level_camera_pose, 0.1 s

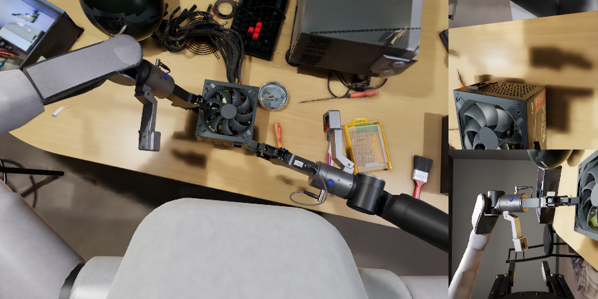R 66 627 126, -93 0 37, 0 100 1, 38. L -67 745 255, 49 87 -5, -86 49 14, 20. Camera 834, 0 98 19, 100 0 0
R516657282407500537500600501038 L483686314549587495414549514020

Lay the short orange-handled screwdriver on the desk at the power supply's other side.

L482684314549587494414549514019
